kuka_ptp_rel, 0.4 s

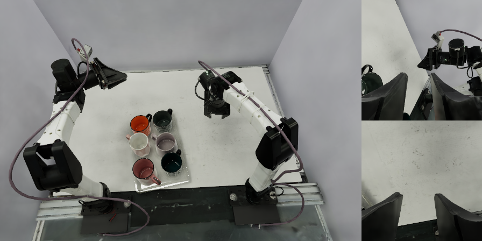R joints 27 100 94 -72 16 32, 314 -176 178, 31 -15 -94, -13 -98 12, 42. L joints 8 91 75 7 65 -54, 409 195 344, 53 -84 -7, -37 -31 88, 31. Camera -139 -7 919, 51 -2 -86, -5 -100 -1

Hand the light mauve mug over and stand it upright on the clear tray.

R: PTP_REL {A1 -0.02, A2 -0.04, A3 -0.09, A4 0.04, A5 0.04, A6 0.02}
R: GRIP(41.9)
L: GRIP(32.0)
